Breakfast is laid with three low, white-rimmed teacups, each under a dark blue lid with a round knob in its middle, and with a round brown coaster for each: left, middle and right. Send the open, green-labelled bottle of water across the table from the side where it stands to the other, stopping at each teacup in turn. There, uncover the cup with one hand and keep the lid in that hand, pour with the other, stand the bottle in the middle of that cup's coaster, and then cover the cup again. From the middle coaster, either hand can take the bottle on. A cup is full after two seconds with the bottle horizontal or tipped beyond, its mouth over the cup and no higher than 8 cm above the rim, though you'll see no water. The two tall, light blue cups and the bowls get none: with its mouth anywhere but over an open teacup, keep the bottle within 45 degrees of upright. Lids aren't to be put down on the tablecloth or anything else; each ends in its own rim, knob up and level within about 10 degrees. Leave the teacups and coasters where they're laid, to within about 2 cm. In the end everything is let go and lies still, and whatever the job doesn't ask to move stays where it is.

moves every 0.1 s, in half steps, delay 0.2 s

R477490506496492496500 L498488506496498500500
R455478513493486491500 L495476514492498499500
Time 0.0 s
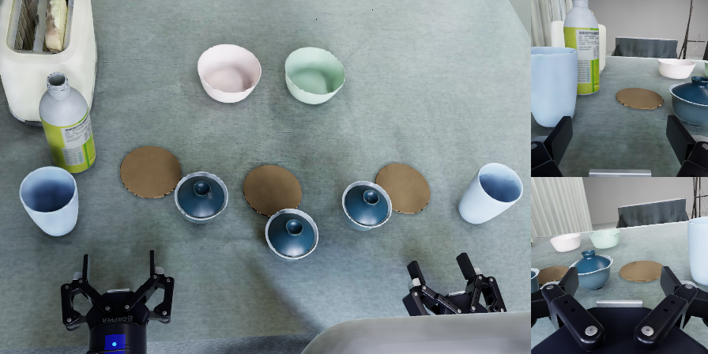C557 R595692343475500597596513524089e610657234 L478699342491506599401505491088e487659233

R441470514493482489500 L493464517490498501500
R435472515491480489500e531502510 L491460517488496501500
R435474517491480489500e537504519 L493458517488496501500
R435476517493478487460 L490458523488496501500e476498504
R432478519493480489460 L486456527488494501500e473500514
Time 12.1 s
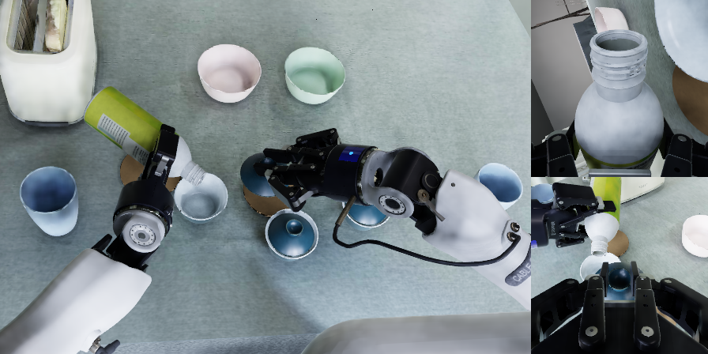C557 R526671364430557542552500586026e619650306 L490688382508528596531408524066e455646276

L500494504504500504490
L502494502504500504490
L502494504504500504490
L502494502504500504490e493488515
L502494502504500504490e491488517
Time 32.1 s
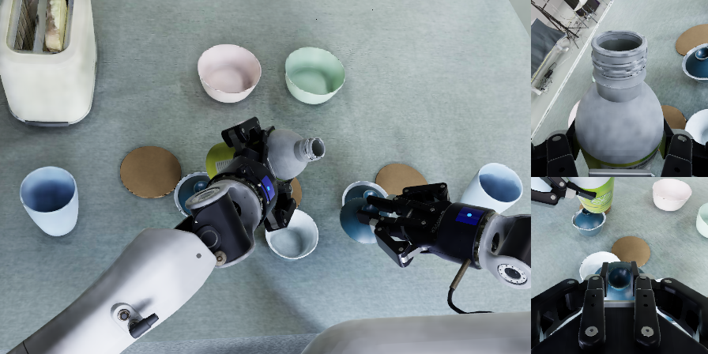C557 R562671348434557550560500580026e653642286 L532663365542550576449444565066e463651278

L519500536485490465490
R492508501 L517500535485490467490
R484516501 L519500536485490465490
R472528500 L517502535485490465490
R462536501 L519504536483490465490
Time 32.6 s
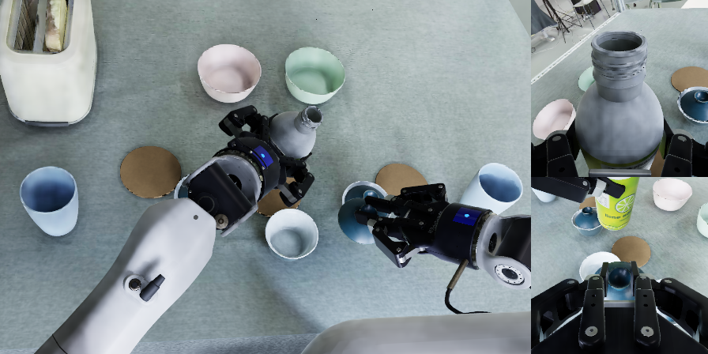C557 R561672348434557550560500580026e652643286 L536664373551547572430475567066e472654280

R456542501 L514530529488492475490
R454544500 L509554519493496483490
R470528502 L504546506495498492490
R474522502 L502550500
R472528504 L502562500
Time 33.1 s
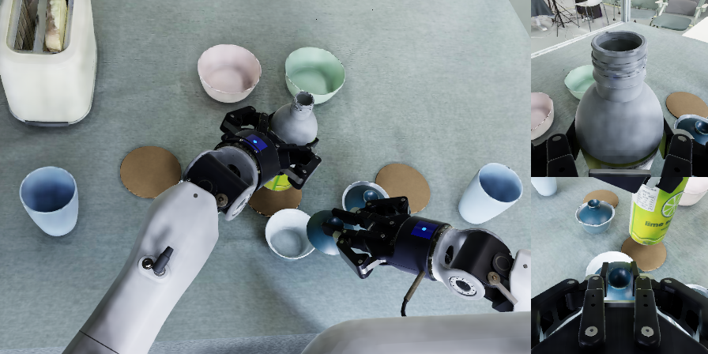C557 R552682348434557549560500580026e643649286 L540671380557542570423499563066e479655283

R476522500 L502558494
R486514501 L502538496
R494506504 L502518498500500498522
L502506498500500498522
L502500496500500500519
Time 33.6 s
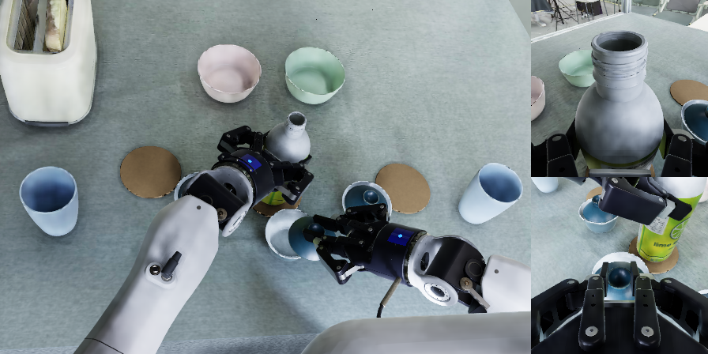C557 R547687348434557549560500580026e638652287 L540683380557542570422500563067e481656282

L500502496498500500505
L500504498
L500504498
hold
R487508511 L489492485
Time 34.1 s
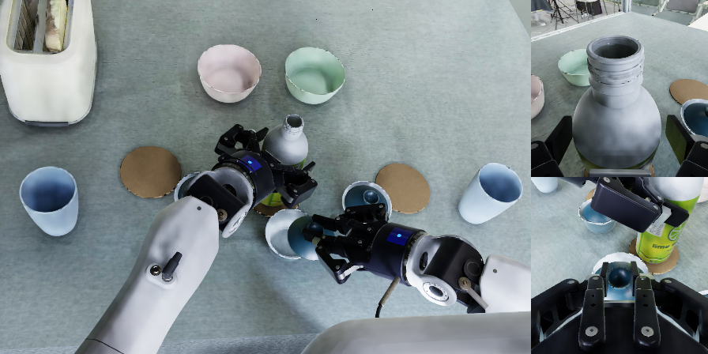C557 R546687348434557550560500580026e638652287 L540683380557542570422500563087e480656281

R472516520 L480484474
R470518520 L461482461
R477518516 L453476454
R485516511 L461484463
R492514503 L458486467498496504500
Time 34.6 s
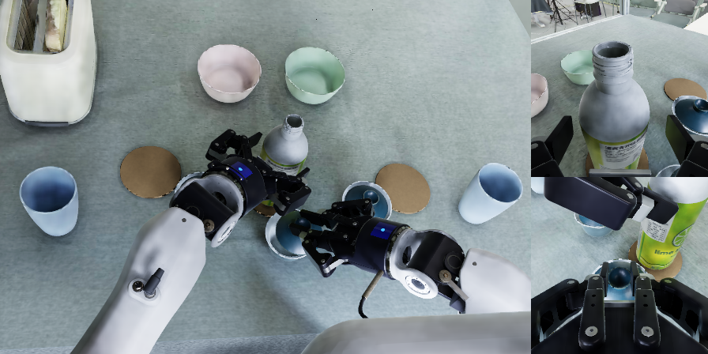C557 R542691352435557550561500579026e633654289 L536679374558542570423500564087e476657276

R496516500 L447482462496494504500
R498516498 L448484466496494504500
R498510498498500500518 L448486468494492504500
R500504498498500500518 L442484465494492504500
R500502498498498500515 L446488470496494506500
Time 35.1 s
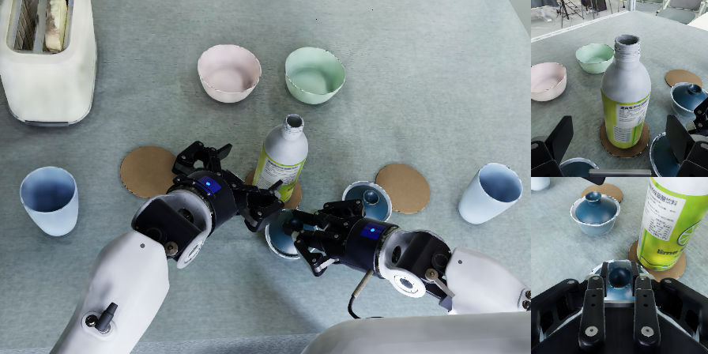C557 R540694353435557550561500579027e631654290 L524674365554545571420500560087e467656266

R506486494 L452488472496494506460
R513468491 L450486470496492504460
R519452512506506506540e517498489 L467492481496496502468
R522448530509508511540e515498489 L488502493498500502488
R515470519506506506532
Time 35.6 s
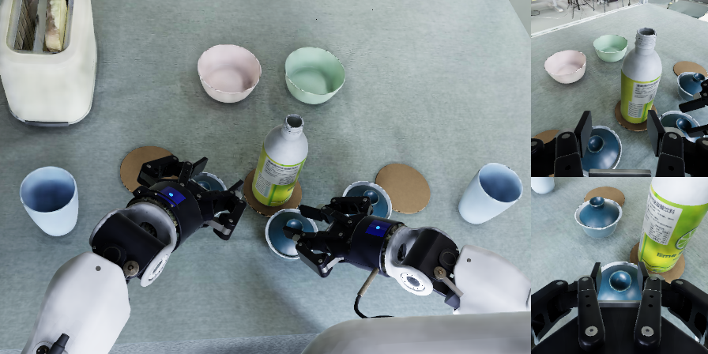C557 R541690353434556550561500580049e632654290 L512669357549549572417500556052e459653258

R510478523505506508513
R510478531509506511500
R512480533507506509500
R510484525506506506500
R507488517504504504500
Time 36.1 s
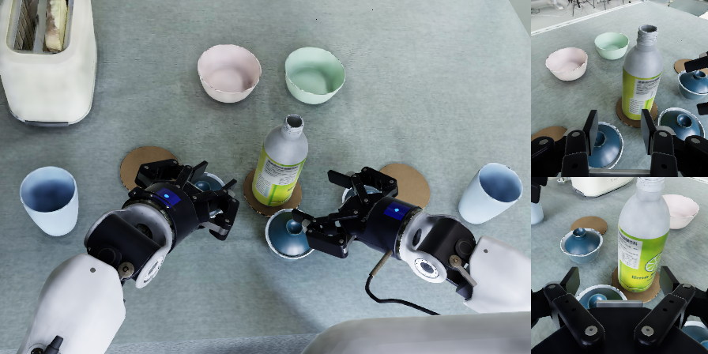C557 R544681360433546558565500576087e634654289 L511670357548550572417500556045e458652257

R505494512502502502500
R505492514504502504500
R503490514504502504500
R503494510
R501492508502502504500
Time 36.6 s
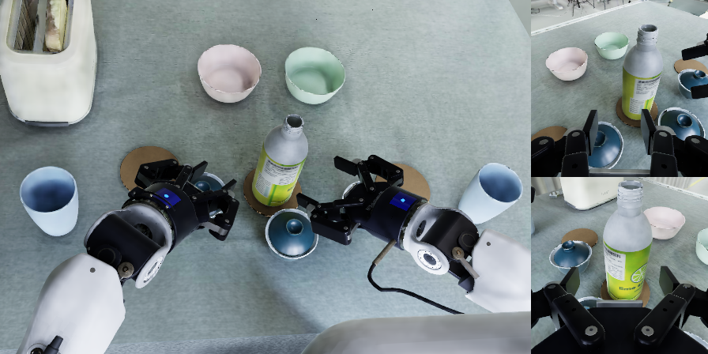C557 R546678364433541562568500574087e634653290 L511670357548550572417500556045e458652257

R501492508
R503496508502502502500
R503496508
R502496506
R502498502
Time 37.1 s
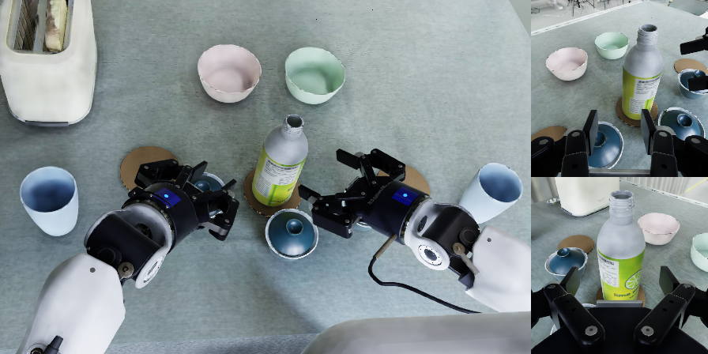C557 R546677367433538564569500573087e633653290 L511670357548550572417500556045e458652257

hold
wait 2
R489508511
R476514520
R462514529
R457516535
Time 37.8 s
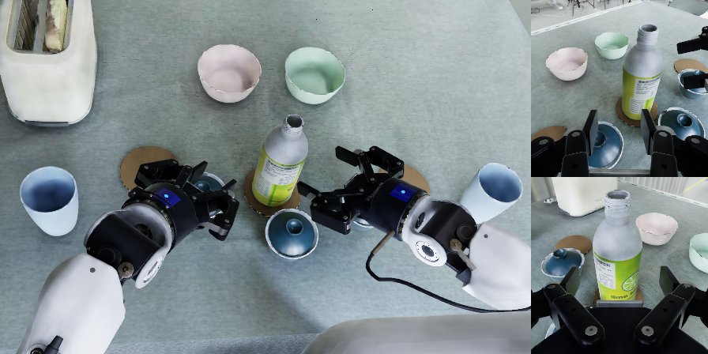C557 R545677369433538564569500572087e631653292 L511670357548550572417500556045e458652257

R457516537
R459518535
R468514528
R474510522
R485504511502500502460
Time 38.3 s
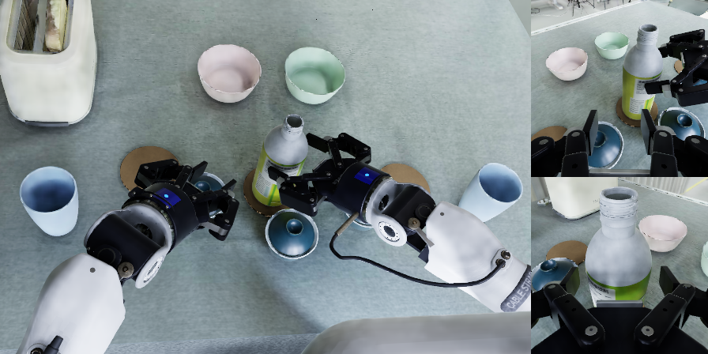C557 R536682377433538564569500572087e621654298 L511670357548550572417500556045e458652257

R494498504502500502460
R498502500500500500460
R500502498498500500460
R500502498500500500460
R500502498500500500460
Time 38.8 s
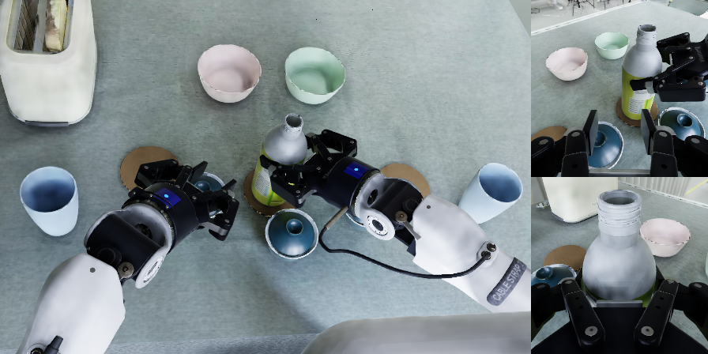C557 R533683380433537564569500572067e617654300 L511670357548550572417500556045e458652257

R502480502
R504456504
R512436523
R519430540
R514454529
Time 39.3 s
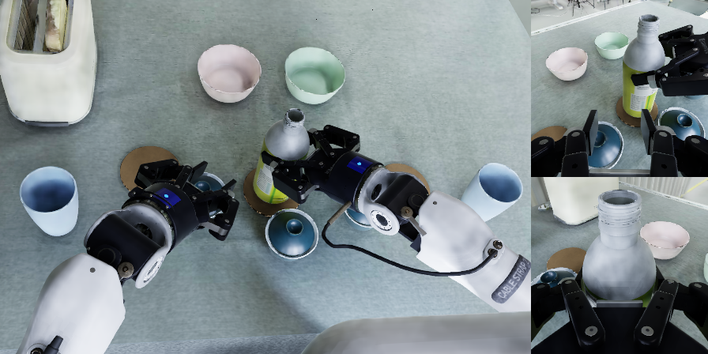C557 R534678380433538564569501572067e618653301 L511670357548550572417500556045e458652257

R505480510
R500496500
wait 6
R523494510500504500490 L516502503
R547492518500508500490 L532506504498504500500
R565494521500512498490 L550508508498508500500
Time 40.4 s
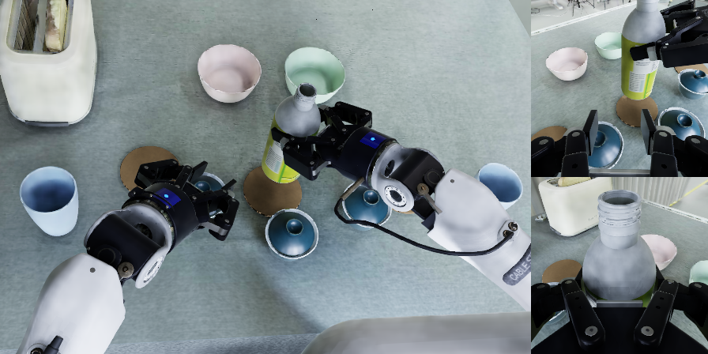C557 R536671384433537564569501572067e621651304 L511670357548550572417500556045e459653258

R569496521500512498490 L555508510500508502500
R570496523500512500490 L561508511498508500500
R545498513500508500490 L540504507
R543500509500508500490 L541504509500506500500
R559500511500512500490 L557510510500510502500
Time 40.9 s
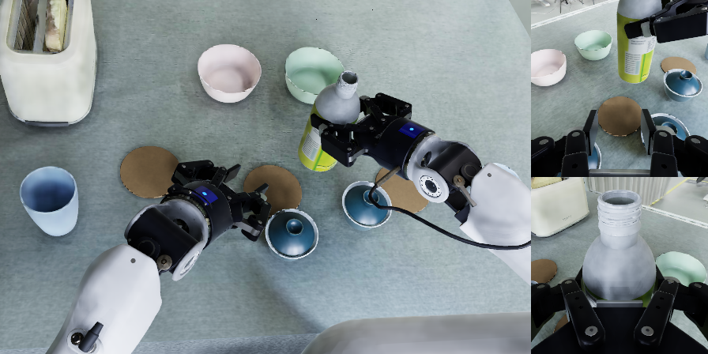C557 R552669390439537570576500565067e629649302 L523673358552552568421500561045e465655263

R575502514500514500490 L571508511498512502500
R548502508500510500490 L546504508498506502500
R550504504500510500490 L545504510500506500500
R562506501500512500490 L559510511498508500500
R578508504498514500490 L571508511498510500500
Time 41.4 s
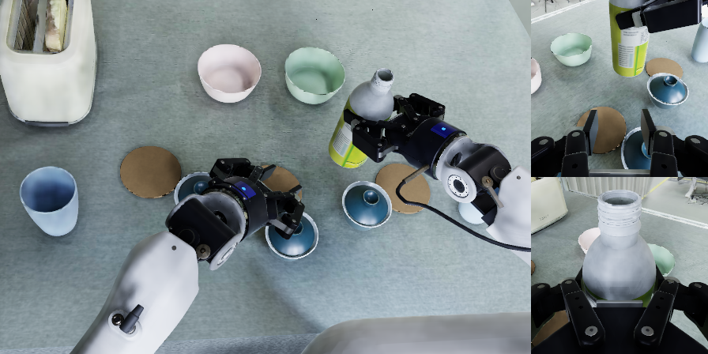C557 R565668392446537575581500559067e635648299 L536676360556554563425500566045e472657270

R548506502500508500490 L546504508500508502500
R548508498500510500490e512506475 L546504508500508502500
R563512493500512500490e517506465 L559510511498508502500
R573516492500514500490 L571508511498510500500
R549512494500510498490 L548502508500508500500
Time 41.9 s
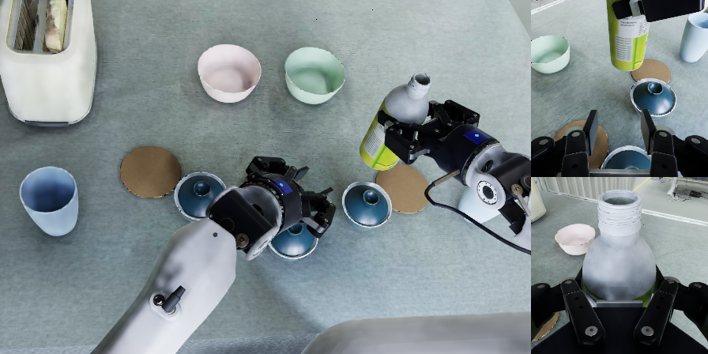C557 R580669392453537580586500550067e641648294 L550679362559556558430500571045e480658276

R541510493498508500490 L546508508500506500500
R543510491500508500490 L555518510500506500500
R545512491500508500490 L560516509500506500500
R535510491500508500490 L546510508500506500500
R520504496 L534510507e508490527
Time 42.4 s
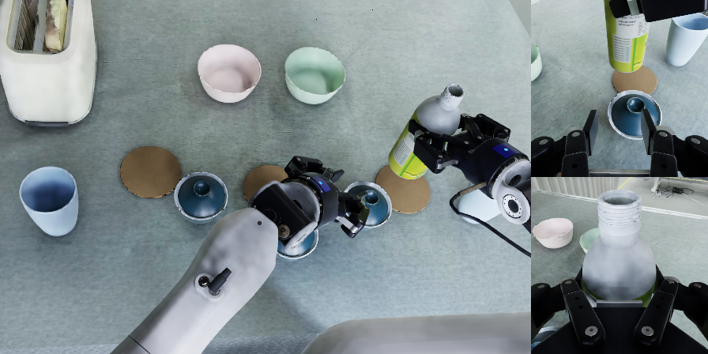C557 R593672391460537584590500543067e646647288 L564683364562557554435500576045e488657282

R506504498 L526512506e502490524
L518512505
L516510503
L514506503
L512504503
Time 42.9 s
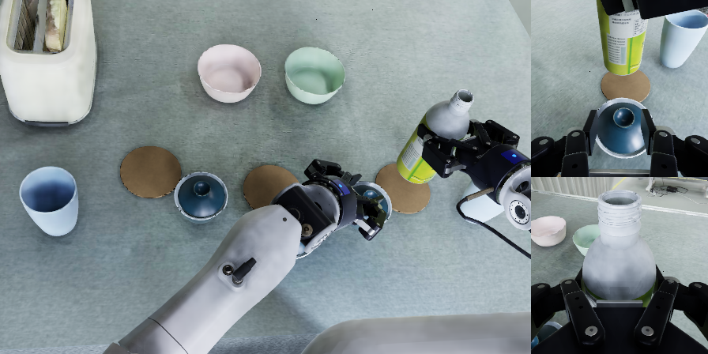C557 R596673390462537585591500541067e647647286 L571687365564557552437500577045e492655287

L512502505e497490518
L512502503e494490522
L506502506
L506504504
L506500502
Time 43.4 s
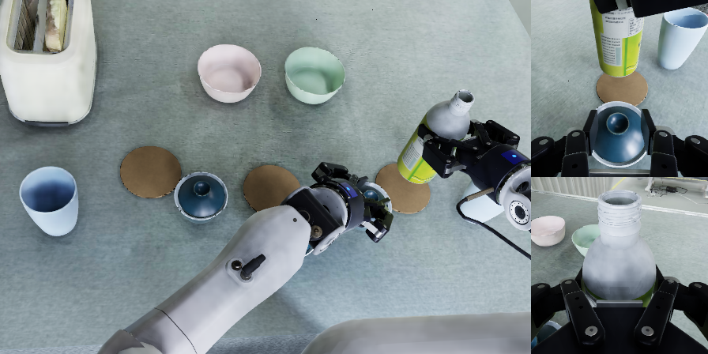C557 R596673390462537585591500540067e647647286 L574689365564557552437500577045e493654289

L504498500
L502498502e497494510
L502498502e497494510
L500498504
hold
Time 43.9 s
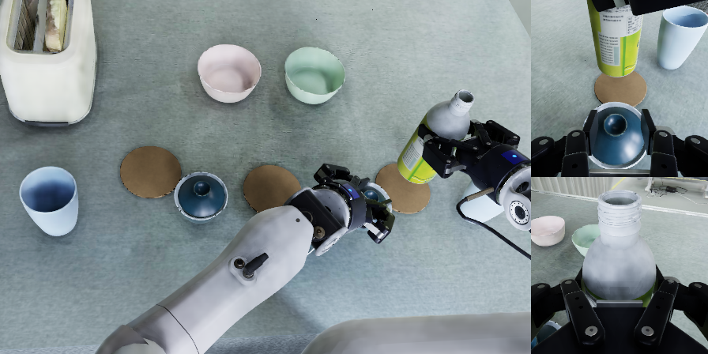C557 R596673390462537585591500540067e647647286 L574689365564557552437500577045e493654290

hold
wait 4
L506510506
L511522515
L513524511
L510524507
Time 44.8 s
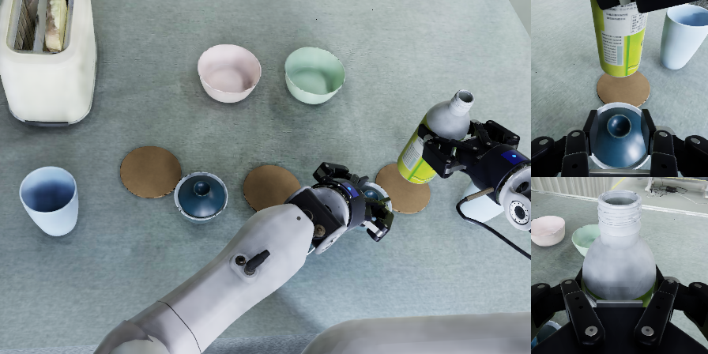C557 R596673390462537585591500540067e647647286 L575691367563557553436500577045e493653291

L506514502500502502460e503492512
L504502500500502502460e497494512
L500498502500500500469
L500500500500500500474
L500500500500500500474
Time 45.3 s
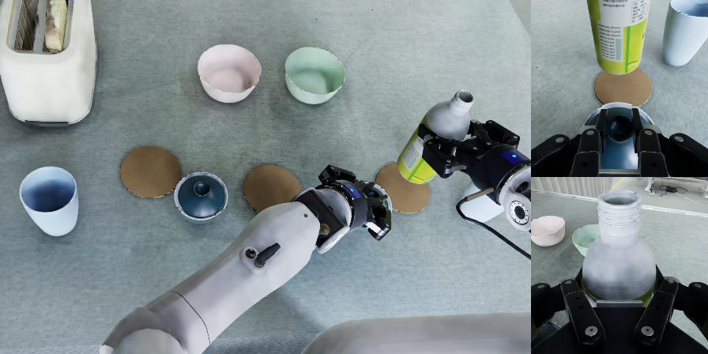C557 R596673390462537585591500540067e647647286 L577695368563557552437500577026e496652294

L500500500500500500474
L496478498
L492456497
L464442493
L441436487
L423440484
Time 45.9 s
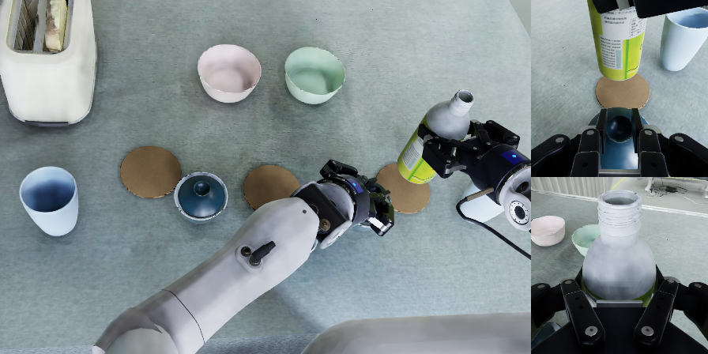C557 R596673390462537585591500540067e647647286 L575688368564557552437500578026e492652293

L421442480
L427450482
L437456485
L467476491
L490496497
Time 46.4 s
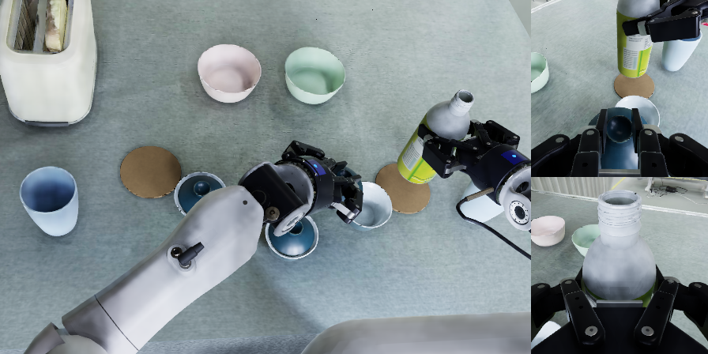C557 R596673390462537585591500540067e647647286 L558673363564557552437500577026e476651290

hold
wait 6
R496500496500498496490
R494502494503496490490
R489504487508492481490
R485504483510492475490
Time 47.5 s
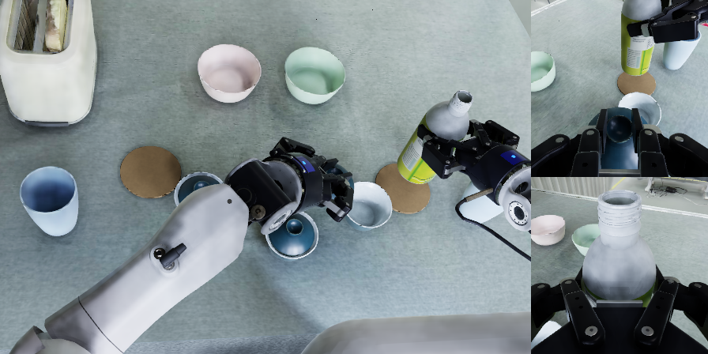C557 R596673390463537585591498541067e647647285 L555671363563557552437500577026e473650289

R482506477512490471490
R482508475512488469490
R482510475511488467490
R482508477513490467490
R482504479512490469490
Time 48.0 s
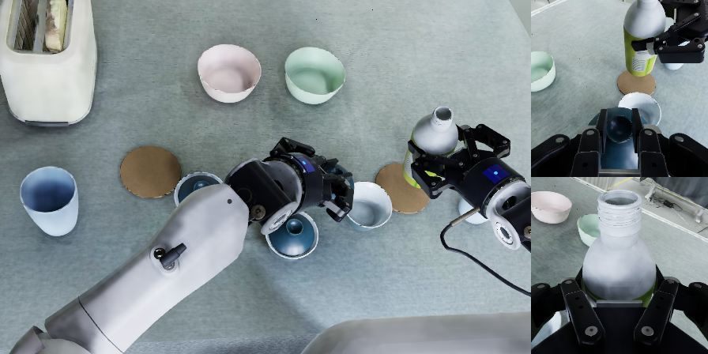C557 R592675384465538586583470547067e649646285 L555671363563557552437500577026e473650289

R482504479512488469490
R483504481514488469490
R483508483512490469490
R489510491513490467490
R494512500513488467490
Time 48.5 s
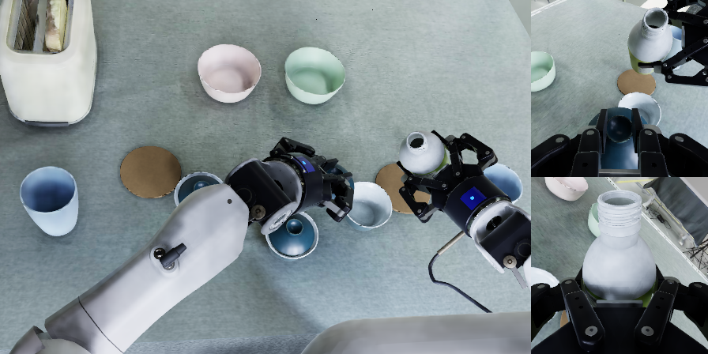C557 R587677379468537587565442549067e650645285 L555671363563557552437500577026e473650289

R504516506513488467490
R509516511513490467490
R511514513513490467490
R511514513512490469490
R511514513513490467490e497498508
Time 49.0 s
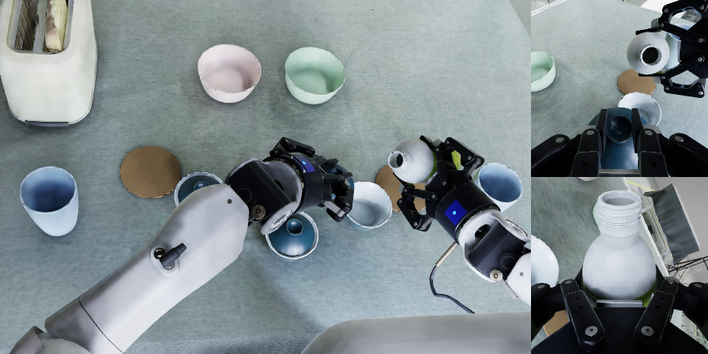C557 R587681379470536588538420546067e650644288 L555671363563557552437500577026e473650289

R507512513513488467490
R505510512512490469490
R503510512515490467490
R503510512515490467490
R499510510512490469490
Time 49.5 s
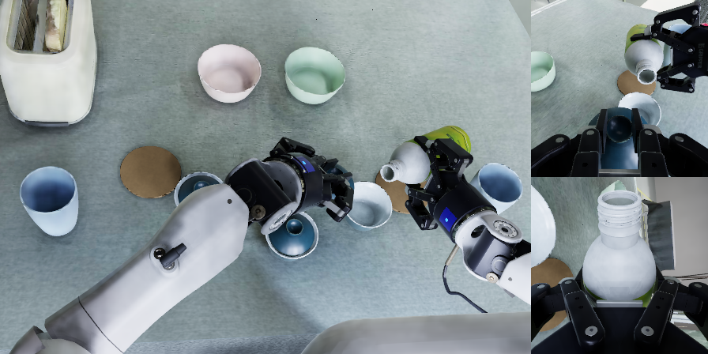C557 R589684382471534590507407537067e649643291 L555671363563557552437500577026e473650289

R499508510512490469490
R497508510513490467490
R497506510512490471490
R495502508510492477490
R500498506507496485490
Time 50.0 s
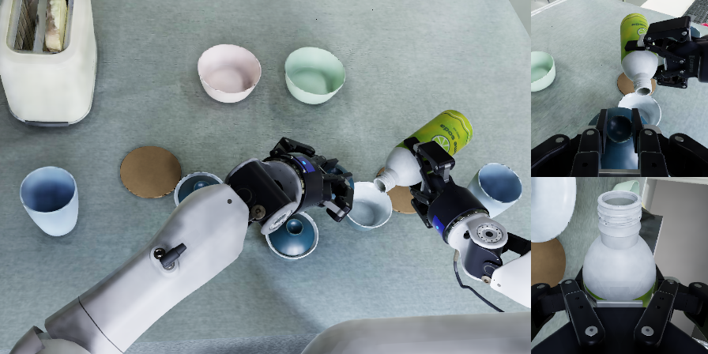C557 R588687384472531591476406525067e648642294 L555671363563557552437500577026e473650289

R500494504505500492490
R502496502504502494490
R500494502504500496490
R500494502504500496490
R500494502504500496490
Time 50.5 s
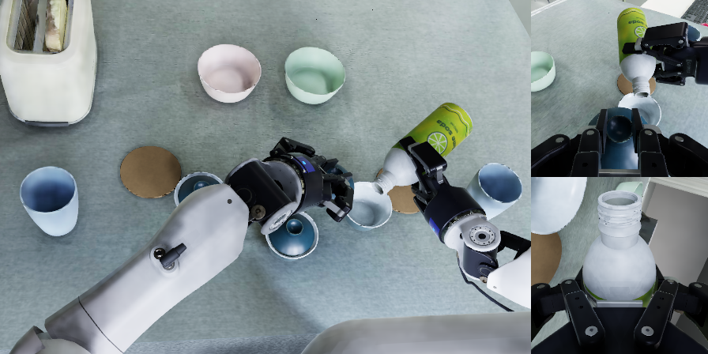C557 R588687384473530592465408519067e648642296 L555671363563557552437500577026e473650289

R500494502504500496490
R500494502504500494490
R500494502504500494490
R500494502506500496490
R500494502506502496490
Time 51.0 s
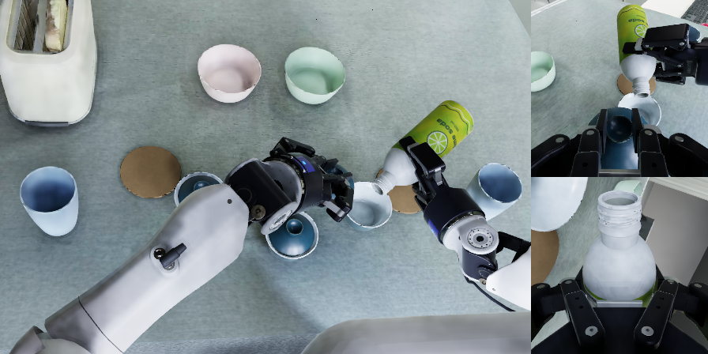C557 R588686384473528592462409516067e647642296 L555671363563557552437500577026e473650289

R500496500504502494490
R500498500502500494490
R500496500504500496490
R500492502504500496490
R500494500504500496490
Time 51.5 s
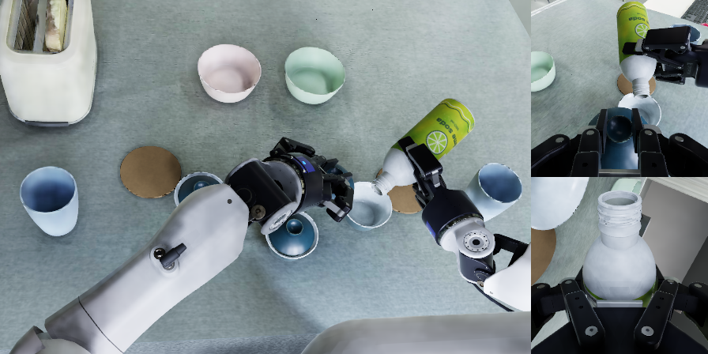C557 R588686384475525593458410513067e647642296 L555671363563557552437500577026e473650289

R500494502
hold
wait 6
R502504500496500506490
R502508500489500511490
R504510500482502521490
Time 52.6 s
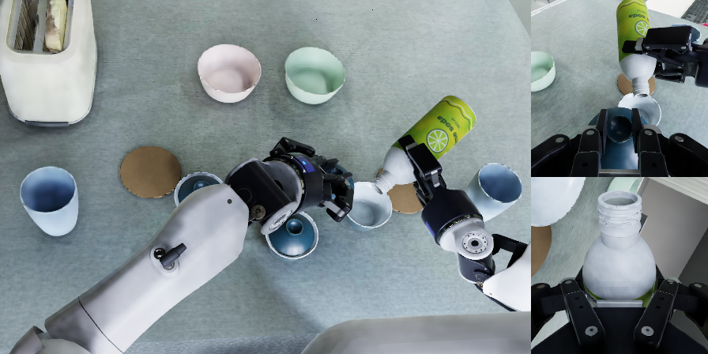C557 R588685384475524594457410511067e647642296 L555671363563557552437500577026e473650289

R506510500480504529490
R508502497484508531490
R511496493488512531490
R507494490487512533490
R505492490487512535490
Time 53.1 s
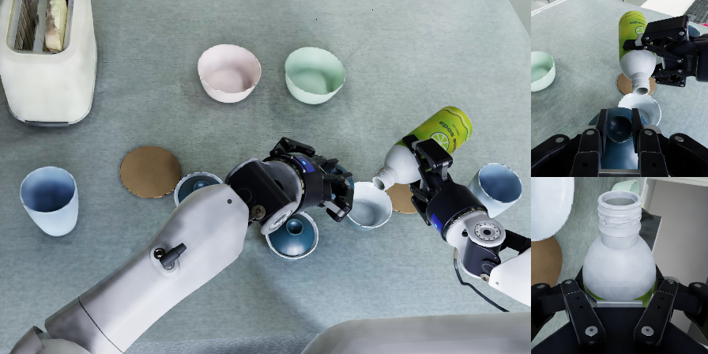C557 R588686384473531591479406526067e648642295 L555671363563557552437500577026e473650289

R503488490489512533490
R501488488489512533490
R499488488487512533490
R499488488487512533490
R497486488489512535490e496514474
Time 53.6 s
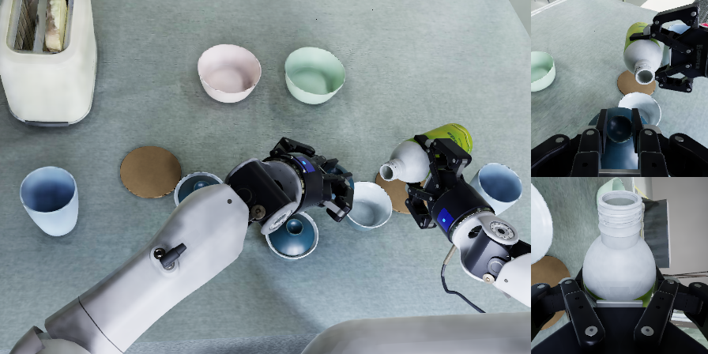C557 R589684382473533590512408537067e649644290 L555671363563557552437500577026e473650289

R493486487489512535490e492518473
R491486485487514535490
R491484487487514533490
R495484490489512533490
R499484492489512535490
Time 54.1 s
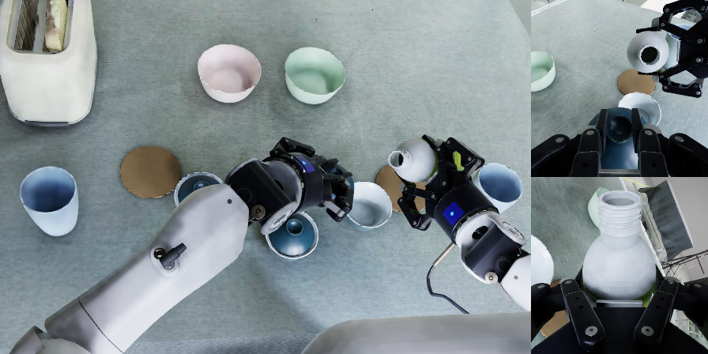C557 R587680379473535590544421543067e648647285 L555671363563557552437500577026e473650289

R502486498487512535490
R506488502487512533490
R511492509489514533490
R513496513489514535490
R515498515489514533490 L510508503
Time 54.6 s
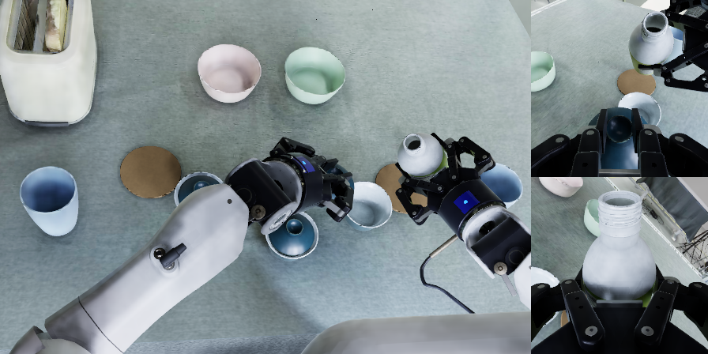C557 R588676379472536589570445545067e646649282 L555671363563557552437500577026e473650289

R517498515489514533490 L520516506
R517500515489512533490 L538528507
R517500515487512533490 L551536510
R515500513488512531490 L557540510
R513500513492512529490e481514490 L557538512
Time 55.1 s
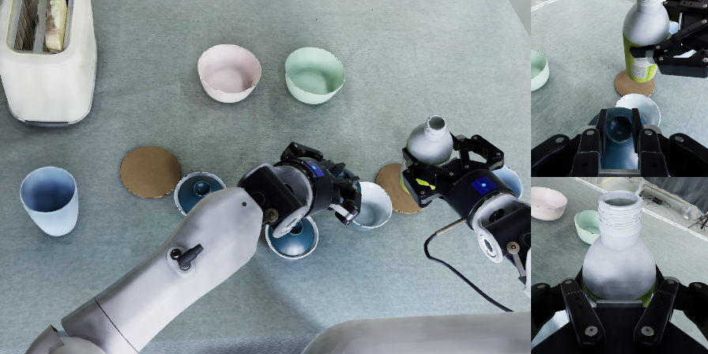C557 R591676383471537588588475540067e644651281 L560676364563557552437500577026e478651290

R509502509494508522490e483512491 L543528509
R508520505495506518490 L537522509
R510534507493508517490 L539528511
R506538502495506510490 L533520509
R502528500 L522512506
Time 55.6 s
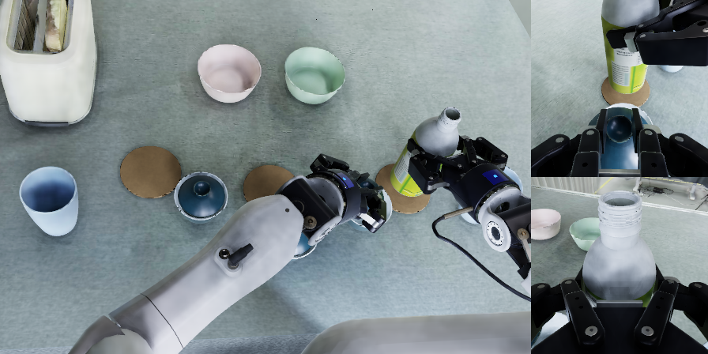C557 R594678385470537588594497533067e640653279 L572685366563557552437500577026e488652292

R500516498500500500522 L508504505
R500506498500498500522 Le495494510
R500502498500498502518 L500498504e493494510
L498498506
L498498504
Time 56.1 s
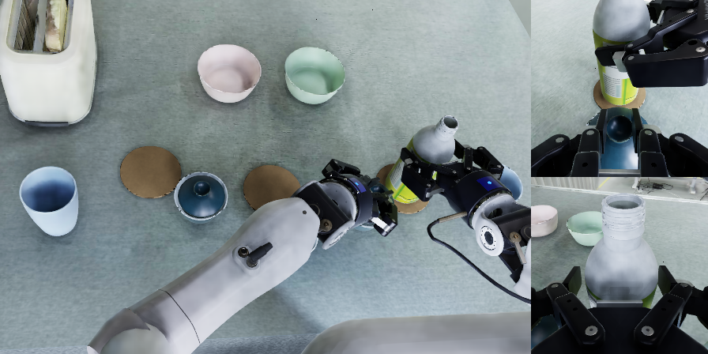C557 R594683386470537588595500532085e638655279 L576688366564557551437501577026e493652294

hold
hold
R505496488 L502518504
R508492479 L508536507
R513486465 L508536503
R516482453 L506528500
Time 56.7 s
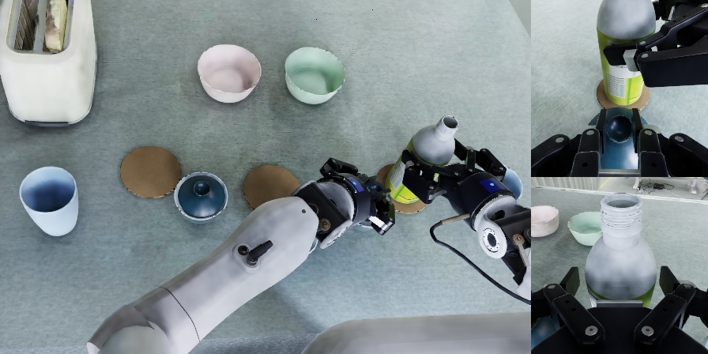C557 R595682384469537588595501533087e640654277 L576690368563557552436500577026e493651294

R520478445 L502516498500502500518
R521474441 L502504496500502500518
R520466443 L493476491500500500516e473494506
R518462447 L483454483e456496503
R513470463 L466450477504500498500
